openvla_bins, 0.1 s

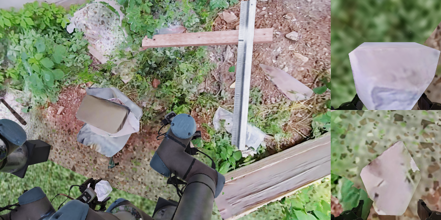R 76 124 927, 7 25 97, -100 8 5, 87. L -274 356 961, 44 -21 87, -39 -92 -3, 87. Camera 955, -17 -7 -98

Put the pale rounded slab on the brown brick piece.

128 128 128 128 128 128 254 128 128 128 128 128 128 254
